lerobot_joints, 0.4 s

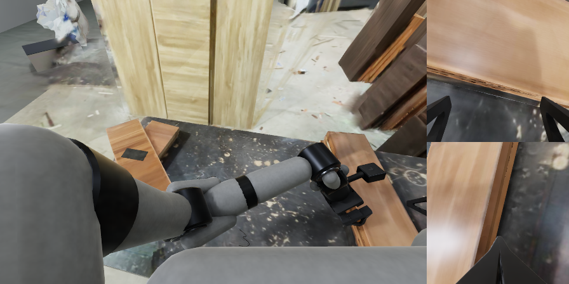R joints 40 50 58 -112 35 57 -62, 345 -482 70, 57 39 -72, 12 -91 -40, 0. L joints -18 -12 -65 -86 10 63 -25, 332 -300 74, -12 -62 -77, -97 -10 23, 88. Torso joints 640. Base. Camera 64 62 608, 70 0 -72, 0 -100 -1
{"right_j1.pos": 39.7, "right_j2.pos": 50.3, "right_j3.pos": 57.6, "right_j4.pos": -112.2, "right_j5.pos": 35.2, "right_j6.pos": 57.0, "right_j7.pos": -62.4, "right_grip.pos": 0, "left_j1.pos": -17.7, "left_j2.pos": -12.0, "left_j3.pos": -65.4, "left_j4.pos": -85.7, "left_j5.pos": 9.6, "left_j6.pos": 62.8, "left_j7.pos": -24.5, "left_grip.pos": 98, "t1.pos": 639.6, "forward.pos": 0.0, "left.pos": 0.0, "turn_left.pos": 0.0}

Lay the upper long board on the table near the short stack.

{"right_j1.pos": 39.5, "right_j2.pos": 49.6, "right_j3.pos": 57.0, "right_j4.pos": -112.8, "right_j5.pos": 35.0, "right_j6.pos": 57.0, "right_j7.pos": -62.6, "right_grip.pos": 0, "left_j1.pos": -16.8, "left_j2.pos": -13.7, "left_j3.pos": -66.0, "left_j4.pos": -83.8, "left_j5.pos": 9.1, "left_j6.pos": 62.5, "left_j7.pos": -24.6, "left_grip.pos": 100, "t1.pos": 639.6, "forward.pos": 0.0, "left.pos": 0.0, "turn_left.pos": 0.0}
